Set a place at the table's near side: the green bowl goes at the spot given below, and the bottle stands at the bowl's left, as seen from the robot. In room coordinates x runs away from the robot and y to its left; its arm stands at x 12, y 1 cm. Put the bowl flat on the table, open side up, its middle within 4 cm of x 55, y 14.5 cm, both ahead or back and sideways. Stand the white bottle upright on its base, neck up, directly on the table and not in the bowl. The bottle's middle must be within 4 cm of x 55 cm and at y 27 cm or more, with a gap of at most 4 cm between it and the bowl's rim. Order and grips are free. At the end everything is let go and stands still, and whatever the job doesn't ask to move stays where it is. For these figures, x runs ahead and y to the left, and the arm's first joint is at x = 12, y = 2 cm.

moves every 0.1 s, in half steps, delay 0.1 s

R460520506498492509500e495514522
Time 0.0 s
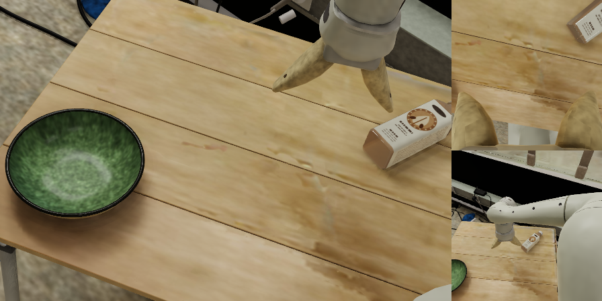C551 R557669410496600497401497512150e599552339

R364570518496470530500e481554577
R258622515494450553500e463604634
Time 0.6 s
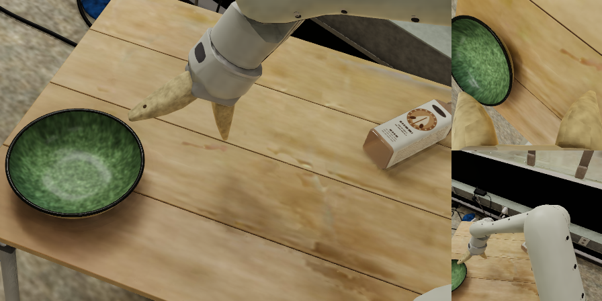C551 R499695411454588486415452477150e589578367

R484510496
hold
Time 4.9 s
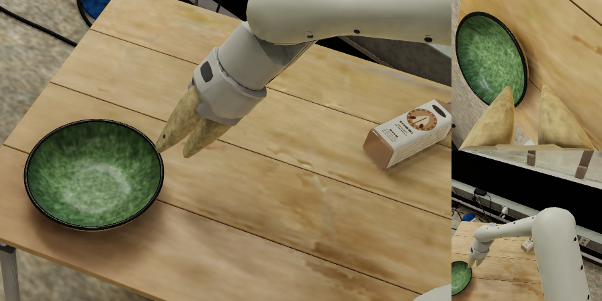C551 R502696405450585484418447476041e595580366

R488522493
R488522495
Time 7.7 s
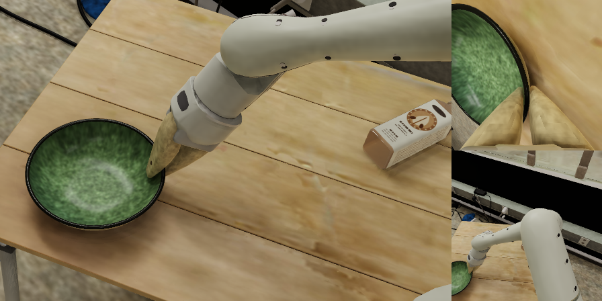C551 R495708403451585484418448476009e589585372

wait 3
R500492500
R501484502
R502474501
R503466503
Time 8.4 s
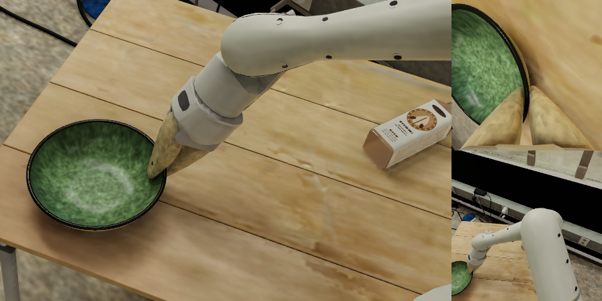C551 R496708402451586483418448476009e589585372

R513462503
R521462501
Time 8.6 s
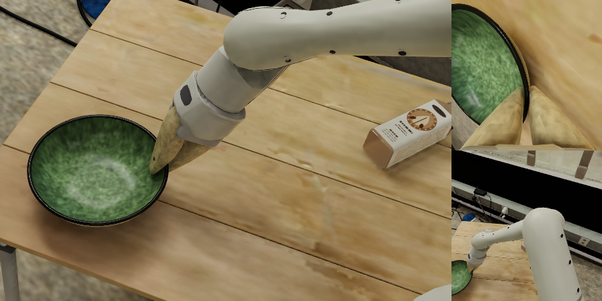C551 R497704402451586484418448476009e590583370

R513474503
R501486502
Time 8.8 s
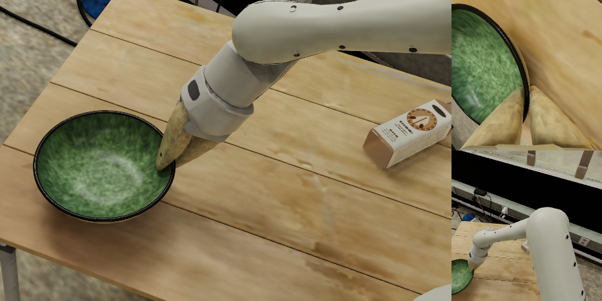C551 R499702402451586484418449476009e592581368

R496492501
R496492501
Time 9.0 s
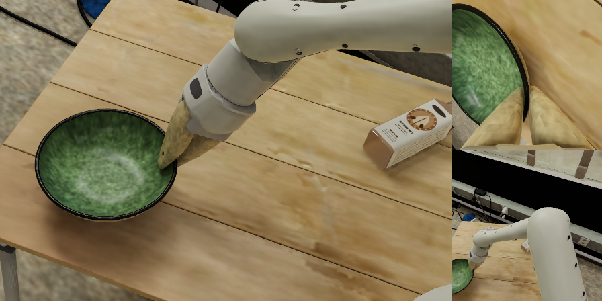C551 R499701402451586484418449476009e593581368

R496492501
R496492501
R496492501
R497494503
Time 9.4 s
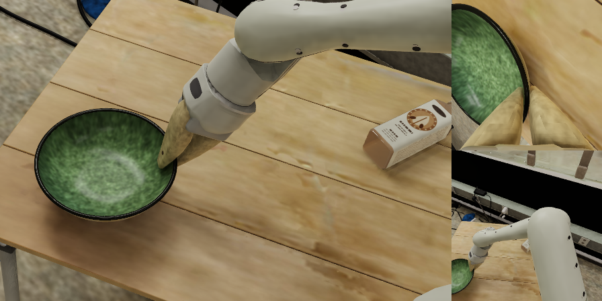C551 R499701402451586484418448476009e593581367

R499496502
hold
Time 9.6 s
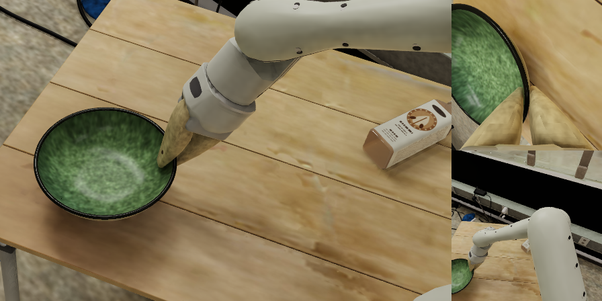C551 R499700402451586484418448476009e593580367

hold
R530500504500502500492e518496489
R609504504500510500492e565488456
R706512497499522498492e617476411
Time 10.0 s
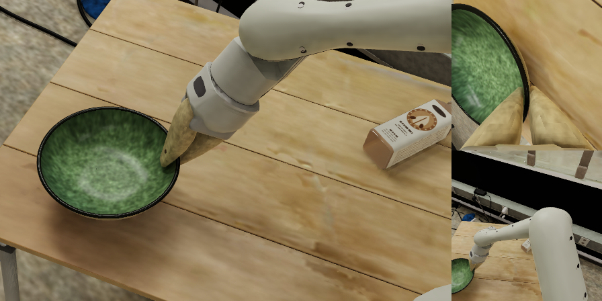C551 R503700402450585484418448476009e596580365

R771516478499532498492e646470372
R777514451499534498492e638468351
